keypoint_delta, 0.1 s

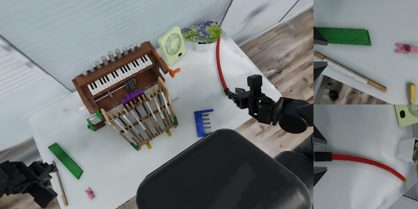R 379 783 317, -19 72 66, 95 -2 30, 36. L -434 751 -53, 1 100 0, -60 0 -80, 27. Camera 848, 0 95 31, 100 0 0

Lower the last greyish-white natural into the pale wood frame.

R500500500495500499504500501 L491503497492499498504500500
